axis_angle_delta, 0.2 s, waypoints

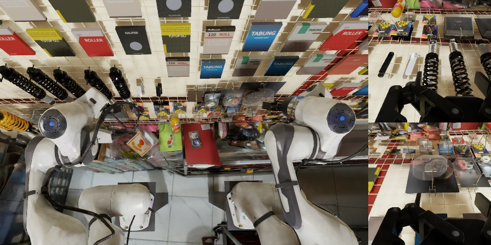R 348 -337 868, 48 0 -88, 1 100 0, 88. L 349 333 856, 48 -2 -88, 0 100 -2, 88. Camera 32 20 1640, 30 1 -95, -1 -100 -1

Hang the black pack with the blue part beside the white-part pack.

left position: -0.5 -1.7 -0.4
